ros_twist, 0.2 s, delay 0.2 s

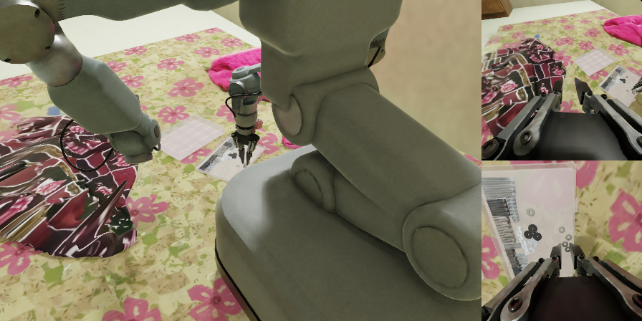R 306 -22 17, 0 -1 -100, -87 -50 0, 17. L 312 335 237, 81 -19 -56, -25 -97 -2, 24. Camera -670 584 883, 69 -41 -60, -52 -86 0

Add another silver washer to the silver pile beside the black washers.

right_twist: {linear: {x: 0.001, y: 0.002, z: 0.000}, angular: {x: 0.01, y: 0.01, z: 0.03}}
right_gripper: {position: 0.007}
left_twist: {linear: {x: 0.000, y: 0.000, z: 0.000}, angular: {x: 0.00, y: 0.00, z: 0.00}}
left_gripper: {position: 0.024}
